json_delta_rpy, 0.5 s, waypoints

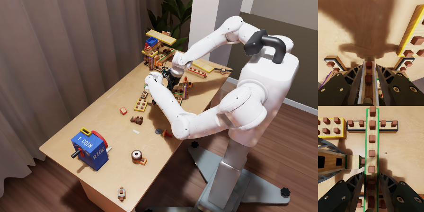R 499 -145 37, 26 9 -96, 31 -95 0, 31. L 504 -65 41, 15 -47 -87, 95 30 0, 31. Camera -79 816 1036, 39 -58 -71, -83 -56 0

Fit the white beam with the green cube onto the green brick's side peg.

{"right": {"position": {"x": -1.5, "y": 1.0, "z": -0.9}, "rotation": {"roll": 0.0, "pitch": 0.2, "yaw": 0.2}, "grip": 0.00}, "left": {"position": {"x": 2.4, "y": -2.0, "z": -1.7}, "rotation": {"roll": 0.4, "pitch": 0.1, "yaw": 0.2}, "grip": 0.00}}
